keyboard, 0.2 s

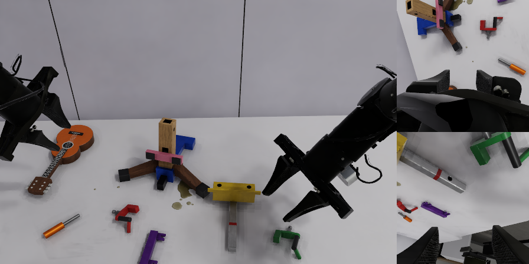R 133 513 457, -64 74 -21, 51 21 -83, 48. L -240 444 549, 38 88 29, -28 41 -87, 37. Camera 618, 0 62 78, 100 0 0

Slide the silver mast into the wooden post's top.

R> d6 f14 w39 k7 e15 j2 x2
